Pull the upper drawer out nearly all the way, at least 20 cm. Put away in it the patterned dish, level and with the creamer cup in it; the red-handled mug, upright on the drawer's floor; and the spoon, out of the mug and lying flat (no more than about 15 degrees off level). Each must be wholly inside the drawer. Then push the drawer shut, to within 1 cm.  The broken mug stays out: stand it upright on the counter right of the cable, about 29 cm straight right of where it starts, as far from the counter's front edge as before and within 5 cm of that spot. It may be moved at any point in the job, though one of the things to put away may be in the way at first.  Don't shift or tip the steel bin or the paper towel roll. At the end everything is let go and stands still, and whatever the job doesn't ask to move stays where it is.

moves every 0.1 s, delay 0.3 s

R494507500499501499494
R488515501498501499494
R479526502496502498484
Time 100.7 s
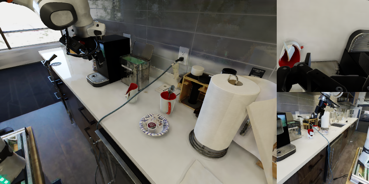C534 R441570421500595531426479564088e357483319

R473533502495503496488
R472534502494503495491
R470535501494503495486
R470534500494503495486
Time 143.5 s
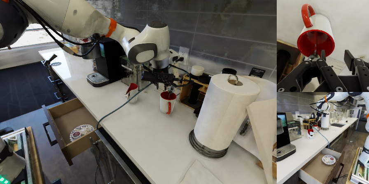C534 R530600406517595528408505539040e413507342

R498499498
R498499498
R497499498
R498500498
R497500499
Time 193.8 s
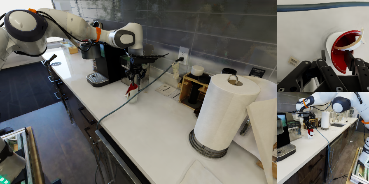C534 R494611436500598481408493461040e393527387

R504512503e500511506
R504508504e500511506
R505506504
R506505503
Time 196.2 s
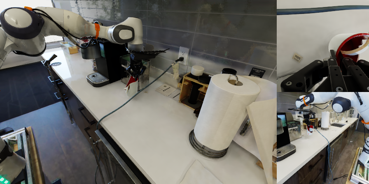C534 R495605437502599483409495459009e391526387

R492494495
R494496498
R496498500
R498501502
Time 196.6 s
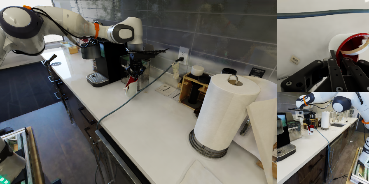C534 R495604434501598481409493459009e391525387

R499502502
R501503502
R502502501
R503501501
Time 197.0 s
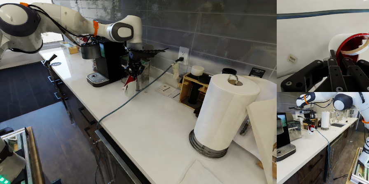C534 R493603434500598482409492459009e390523386

R504500501
R504500501
R504500501
R504500501
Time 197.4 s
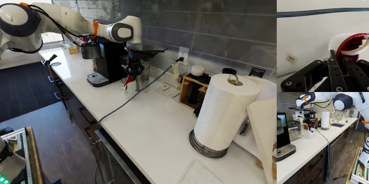C534 R492603434499598482409492459009e390523386

R504500501
R504500501
R503500501
R503500501
R502501501
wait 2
R494494495499498499492
R486487490499496499492
R472475481500494500492
R458465473501492501492
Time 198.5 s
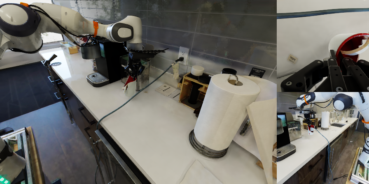C534 R493603434500598482409493460009e389522386

R451458459502489502492
R448458449503487504492
R464473444504488505492
R480490443504489507492
